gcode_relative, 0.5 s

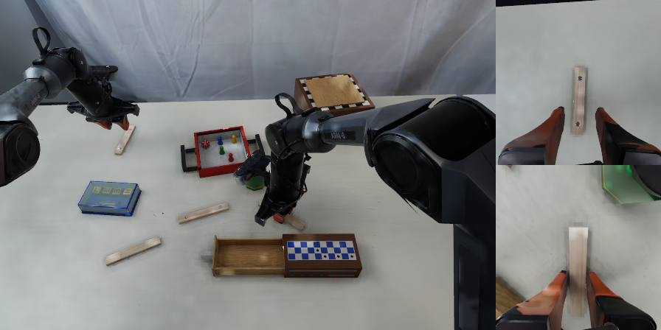R 320 -103 13, 0 0 -100, 78 -63 0, 17. L 564 288 68, 33 -5 -94, -13 -99 1, 34. Camera -75 -37 592, 68 0 -73, -3 -100 -3

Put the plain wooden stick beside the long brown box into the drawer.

T1 G91 G1 X-1.2 Y1.4 Z28.0 A0.2 B-0.4 C0.7 S0.0
T2 G91 G1 X0.0 Y0.0 Z0.0 A0.0 B0.0 C0.0 S33.9
